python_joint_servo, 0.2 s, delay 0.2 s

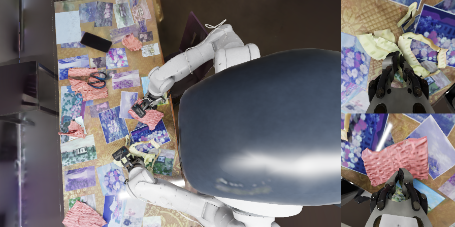R joints -95 -40 73 -117 -52 -11 56, 327 -220 27, 35 33 -87, 68 -73 0, 0. L joints 77 -89 -68 -96 81 -31 -72, 391 41 22, 29 -37 -88, -79 -61 0, 0. Camera 204 12 1002, 0 -20 -98, -100 2 0
right.servo_j([-1.651, -0.702, 1.279, -2.049, -0.902, -0.189, 0.979])
right.gripper.move(0.000)
left.servo_j([1.347, -1.556, -1.194, -1.681, 1.417, -0.536, -1.251])
left.gripper.move(0.000)

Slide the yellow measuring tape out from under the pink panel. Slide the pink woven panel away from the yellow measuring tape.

right.servo_j([-1.711, -0.655, 1.332, -2.049, -0.882, -0.202, 0.940])
left.servo_j([1.360, -1.552, -1.175, -1.699, 1.413, -0.555, -1.253])
